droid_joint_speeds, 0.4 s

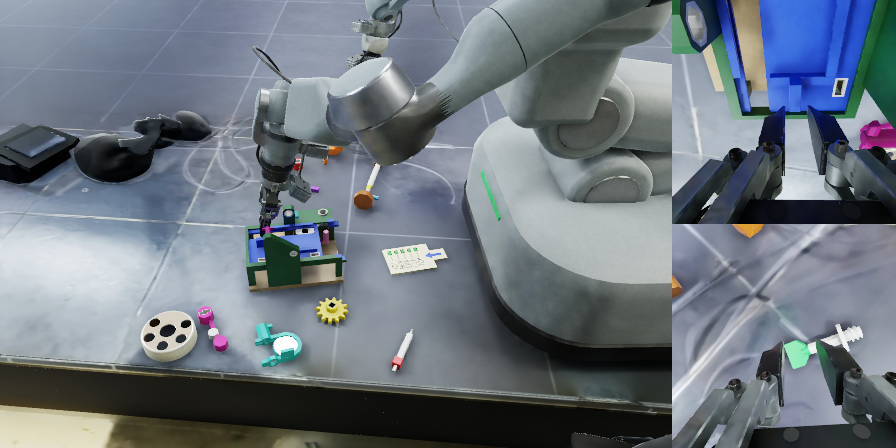R joints -53 16 -30 55 45 4 -45, 265 -600 84, 19 27 -95, 65 -76 -9, 28. L joints 3 -78 69 -68 46 -11 62, 512 0 112, 25 3 -97, -12 99 0, 17. Camera 368 863 873, -1 -76 -65, -100 2 0

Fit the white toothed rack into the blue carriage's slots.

[0.09, 0.08, -0.01, -0.25, -0.14, -0.07, 0.01, 0.75, 0.00, 0.00, 0.00, 0.00, 0.00, 0.00, 0.00, 0.82]
